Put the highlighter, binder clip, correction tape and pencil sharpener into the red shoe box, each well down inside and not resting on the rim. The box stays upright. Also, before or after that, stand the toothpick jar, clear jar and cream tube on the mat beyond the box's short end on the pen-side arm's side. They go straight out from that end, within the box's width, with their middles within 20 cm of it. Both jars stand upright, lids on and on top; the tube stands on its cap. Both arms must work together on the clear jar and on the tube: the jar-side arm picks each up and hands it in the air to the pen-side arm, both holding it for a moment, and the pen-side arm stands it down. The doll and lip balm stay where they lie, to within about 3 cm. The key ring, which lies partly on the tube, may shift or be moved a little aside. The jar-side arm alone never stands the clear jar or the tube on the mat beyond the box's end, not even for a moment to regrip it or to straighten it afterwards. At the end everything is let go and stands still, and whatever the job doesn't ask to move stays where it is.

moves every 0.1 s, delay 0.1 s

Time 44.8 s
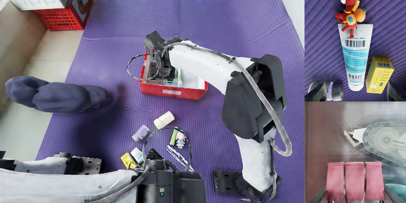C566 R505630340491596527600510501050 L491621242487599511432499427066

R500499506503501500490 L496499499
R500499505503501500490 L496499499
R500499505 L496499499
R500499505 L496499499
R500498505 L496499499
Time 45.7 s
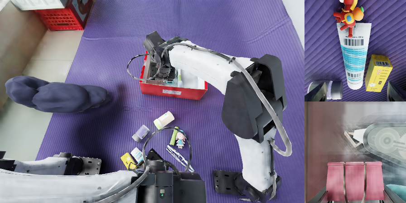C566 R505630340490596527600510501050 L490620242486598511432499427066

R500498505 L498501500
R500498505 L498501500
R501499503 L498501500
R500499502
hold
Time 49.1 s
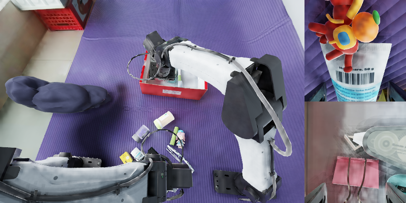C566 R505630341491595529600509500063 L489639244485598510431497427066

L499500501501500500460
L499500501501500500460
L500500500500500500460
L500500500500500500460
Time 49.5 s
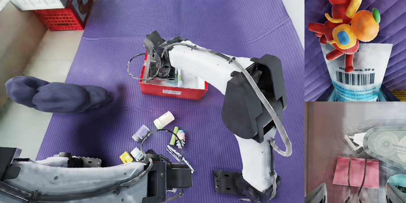C566 R505630341491595529600509500063 L489639244485598510431497428042

L500500500500500500460
R501489500500498500500 L493488503499502502490
R503477501501496501500 L487477506497505505490
R508454502509489504500 L490458512491507498490
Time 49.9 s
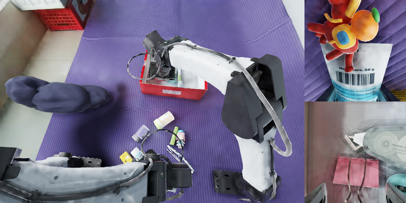C566 R505629341491595529600509500063 L488639245484598510431496428042

R513435501516482508500 L497441517485509490490
R526419489525475511500 L518432525478509474490
R531410483533470514500 L534434529473510464490
R537418471536467513513 L540445533471509462490
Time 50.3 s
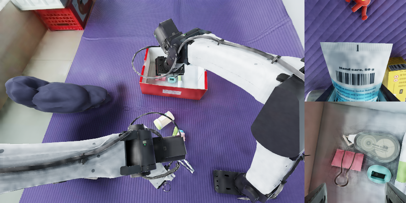C566 R513614338482591538598514515063 L488625254496600496429495430042

R537426468538466512513 L543452533470510462490
R533437463538468511516 L546455534470509461490
R529443458538469510510 L547457535469507461490
R519450452540472510511 L546459536469506462490
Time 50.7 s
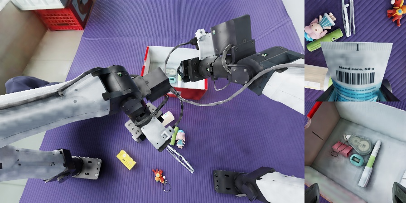C566 R531593324461573557589515542082 L499612271529591470429500430042

R512454448541474509507 L545458536469504462490
R497469442541476509500 L543460537472502465490
R488480440542478508500 L540463536475501469490
R482498442535483507500 L533469528485501479490
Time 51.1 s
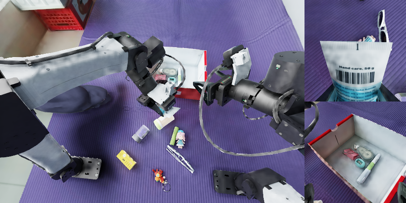C566 R539585306443546569578504562091 L511606288554568450430502428042

R481506446529487506500 L527473520493501486490
R481503459518491504500 L517477505497501492490
R485502470508496501500 L510480498497501494490
R489493486506497501500 L506485494496501495490
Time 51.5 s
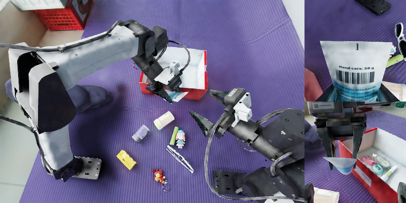C566 R533588287431526568568492573091 L517602297561559447431506428042

R492495494504497501500 L506486494496501496490
R497496499503498501500 L506486495496501495490
R498496500503499501500 L506487495497501495490
R498496500503499501500 L506487495497501495490
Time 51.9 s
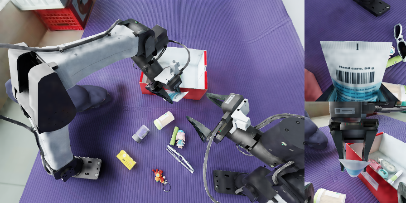C566 R531587284429524566566490575091 L517602297561558446431505428042

R498496500503499501500 L506488495497501495490
R498496500503499501500 L506488495497501495490
R498495500504499501500 L506487495497501495490
R498495500504499502500 L506488495497501495490
R499495500504499502500 L506487495497501495490
R499495500504499502500 L506488495497501495490
R498496500503499501500 L506488495497501495490
R498496500503499501500 L506488495497501495490
R498495500504499501500 L506488495497501495490
R499495500504499502500 L506488495497501495490
R498495500504499502500 L506489496497500496490
R498495500504499502500 L505491497498500497490
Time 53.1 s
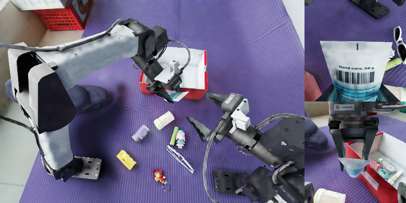C566 R531587285429524566566490575091 L518601296562556445431506428041

R498495499504499501500 L503494498
R499496500503499501500 L502495499
R499496500503499501500 L502496499
R499496500503499501500 L502496500
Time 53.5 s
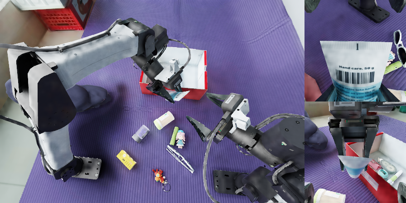C566 R531587285429524566566490575091 L518599296563554445431506428041

R498496499503499501500 L501497500
R498496499503498501500 L501496500
R498496499503499502500 L501497499
R499496500503499502500 L502497499
R498496500503499501500 L502497499
R499496500503499501500 L501497499
R499497500503499501500 L501497499
R492488510507500504500 L501497499
R485480521511502507500 L501498499
R477486527510502506500 L501498499
R472491527508501505500 L501498499
R477491521506501505500 L501498499
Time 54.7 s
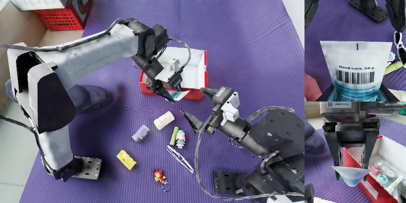C566 R526588290429524567566489574091 L518599296563554445431506428041

R483487516506501505500 L501497499
R487481513507501506500 L501498499
R486478513507500506500 L501498499
R490486507504499504500 L501498500
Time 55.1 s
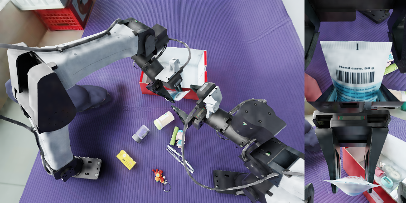C566 R521592295430526566566489574091 L518599296563554445431506428041

R494493500502498502500 L501498500
R497493496502498502460 L501498500
R497493496502498503460 L501498500
R497493497502498503460 L501498500
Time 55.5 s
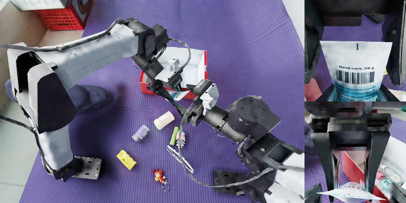C566 R519592297430526566566489574063 L518599296563554445431506428041

R498493497503499502460
R499493498503500502460
R499493498503500502460
R499493498503500502460
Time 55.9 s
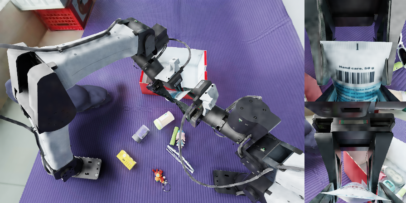C566 R519592296429526566565489575048 L518599296564554445431507428041

R499493498503500502490
R499493498503500502490
R499493498502500502490
R499493499502499502490
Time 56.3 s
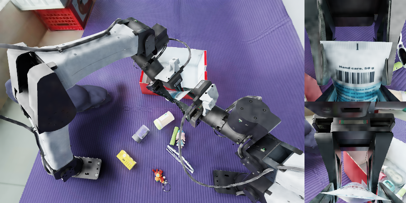C566 R519592296429525566566489575048 L518599296563554445431507428041

R499494499502499502490
R499494499502499502490
R499494499502499502490
R499494499502499502490
R499494499502499502490
R499494499502499502490
R499494499502499502490
R499494500502499502490
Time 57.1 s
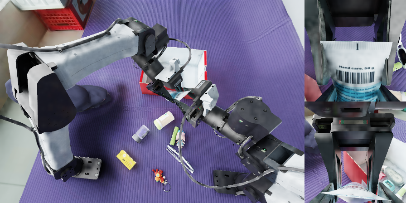C566 R519592296429525566566489575048 L518599296563554444431507428041

R499494500502499502490
R499494501
R499495501 L500500501500500500530
R499495501 L500499501500500500530
R499495501 L500499500501500500527
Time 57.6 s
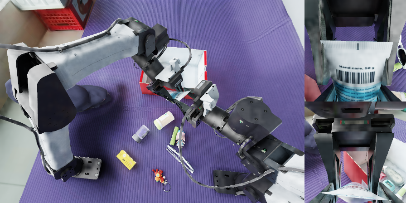C566 R519591296429524566566489575048 L519599296563554444432505427056

hold
R500503500 L499501499503503499500
R500504500 L498501499503503498500
R500504500 L498501499503503498500
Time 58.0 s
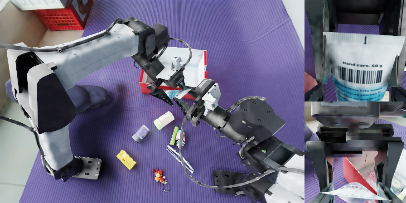C566 R519589296429521567566488574048 L519598296564554445433503426070

R507512487495497496490 L487495503502502501500
R513519475492495494490 L476489508500502504500
R524515473490494494490 L471489520502491510500
R532512478488495493490 L467495532503480515500
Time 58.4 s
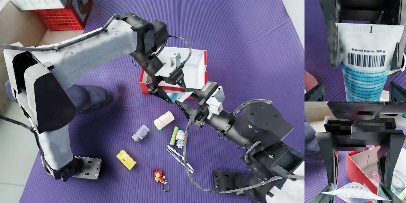C566 R521588292427521565564489576048 L518595298565554446435503424070

R543503502483505492490 L467511523502470522500
R547492519478511491490 L471514512503465525500
R552476541479518492490 L475518500503463527500
R555475552479522491490 L478522498503461527500
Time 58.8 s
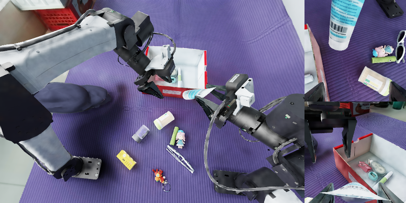C566 R536580296435528571572493569048 L509596302565565462460487409070

R555494556479523492490 L480528492502462528500
R556507558479523492490 L479532491501461529500
R558522559480524493490 L475531489501461531495
R560526561483525493490 L470529487500461532495
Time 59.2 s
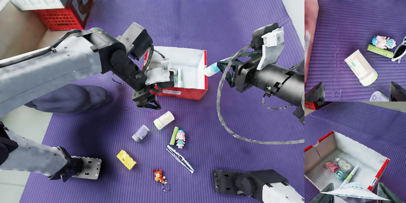C566 R553574317456544578587499550048 L504603295555581480500476403069

R557532560485525494490 L467526486501462533500
R555539559486526494490 L464524485501463533500
R546549552487524496490 L462521483501463533500
R539554547489522496490 L460519481501464533500
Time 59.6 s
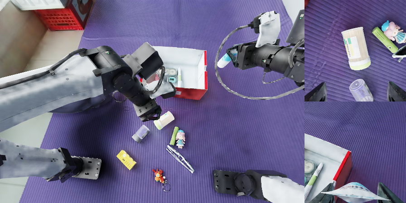C566 R568585337478559578596500528048 L500610289534594491541477412066

R527553534493515497490 L463517482502466532500
R518549525496510498490 L465518483502469531500
R511536512497505499490 L474521489503481523500
R508532502495503500490 L483523495503492516500
